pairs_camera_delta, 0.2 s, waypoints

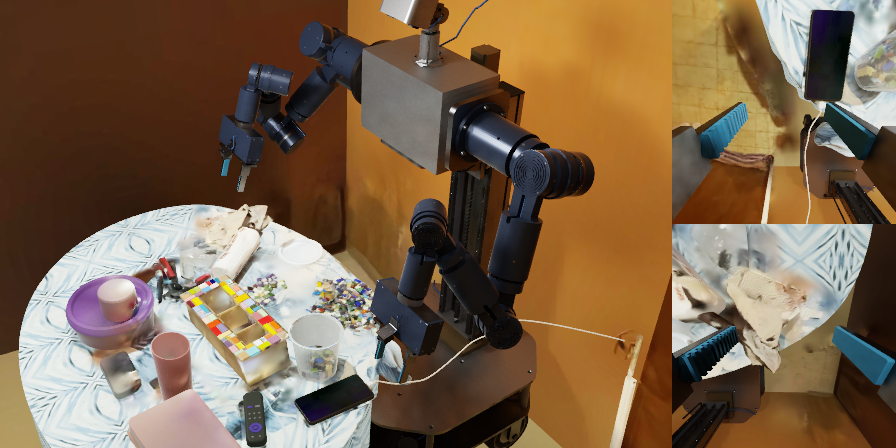R -286 -124 2215, -24 88 42, -55 -48 68, 91. L 112 286 1623, -20 87 44, -55 -47 69, 75. Camera 1279, 0 -83 -56

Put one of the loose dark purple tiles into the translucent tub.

R: position x=+0 y=+0 z=+1 rotation rx=+0.1 ry=+0.0 rz=+0.0 | L: position x=-25 y=-45 z=+39 rotation rx=-0.1 ry=-0.5 rz=+0.7 grip=-41
